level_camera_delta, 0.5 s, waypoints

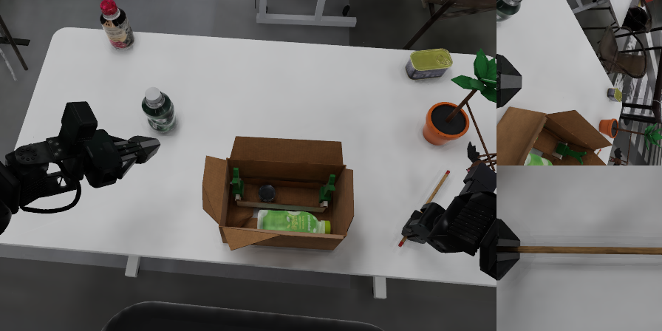R 343 856 213, -12 98 16, 76 20 -61, 6. L -179 684 328, 74 50 45, 52 0 -85, 0. Camera 896, 0 92 39, 100 0 0

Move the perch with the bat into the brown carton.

R555431519504417506494 L500500500
